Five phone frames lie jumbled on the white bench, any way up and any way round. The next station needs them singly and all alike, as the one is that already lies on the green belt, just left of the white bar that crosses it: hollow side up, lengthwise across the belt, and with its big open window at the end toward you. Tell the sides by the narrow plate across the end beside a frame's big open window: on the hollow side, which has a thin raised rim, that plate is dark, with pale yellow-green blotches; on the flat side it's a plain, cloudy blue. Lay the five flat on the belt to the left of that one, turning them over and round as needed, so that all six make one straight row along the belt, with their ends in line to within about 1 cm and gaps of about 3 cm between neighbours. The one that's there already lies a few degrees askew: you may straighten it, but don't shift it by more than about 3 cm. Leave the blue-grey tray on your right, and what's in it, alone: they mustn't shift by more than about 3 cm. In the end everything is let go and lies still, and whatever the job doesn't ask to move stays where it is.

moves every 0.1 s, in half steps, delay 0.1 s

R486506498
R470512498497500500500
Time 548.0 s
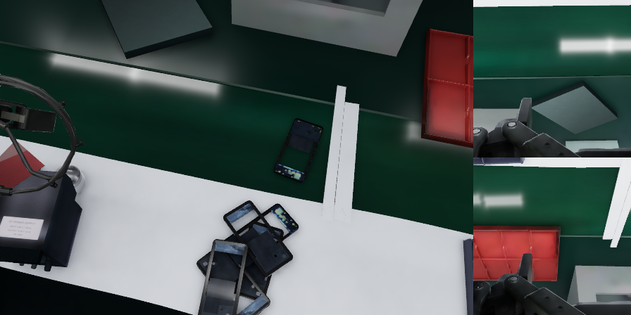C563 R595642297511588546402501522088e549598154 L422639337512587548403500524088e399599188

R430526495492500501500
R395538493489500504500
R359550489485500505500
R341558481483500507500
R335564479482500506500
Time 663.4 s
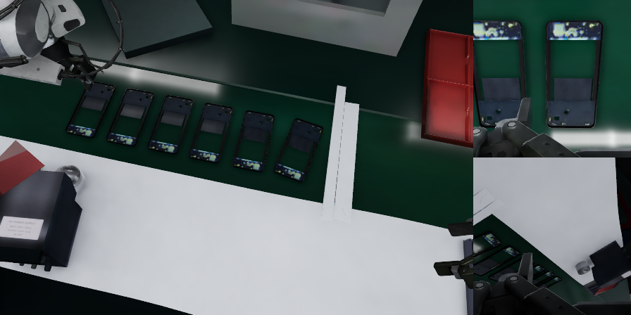C563 R579673295435575512445465424088e610601170 L405708400502600500403502523088e411586295

hold
hold
hold
hold
hold
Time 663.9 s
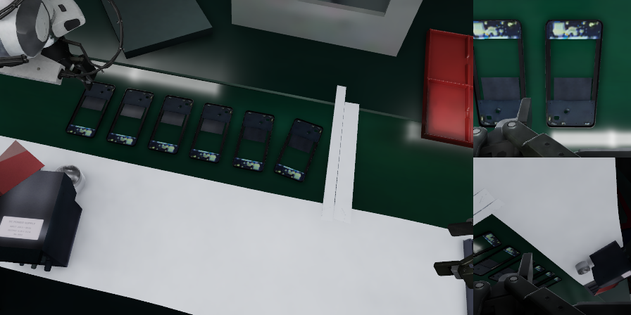C563 R579673295435575512445465424088e610601170 L405708400502600500403502523088e411586295

hold
hold
hold
hold
hold
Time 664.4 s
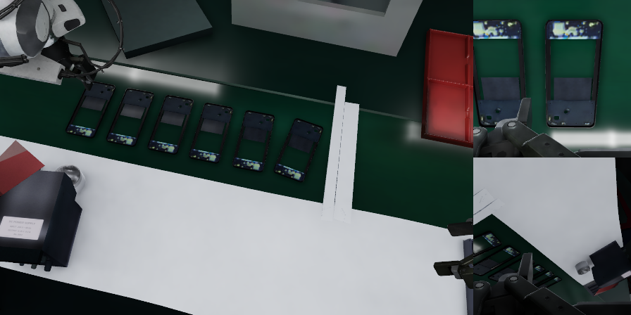C563 R578673295435575512445465424088e610601170 L405708400502600500403502522088e411586295

hold
hold
hold
hold
hold
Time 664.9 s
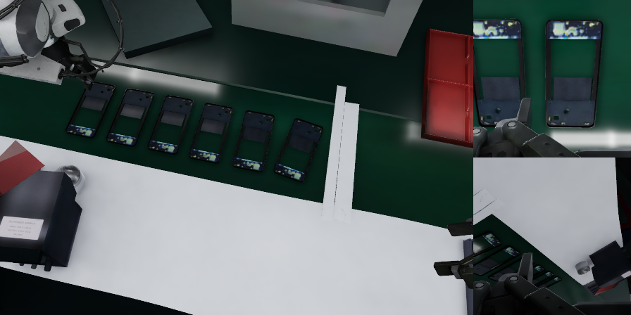C563 R578673295435575512445465424088e610601170 L405708400502600500403502522088e411586295

done
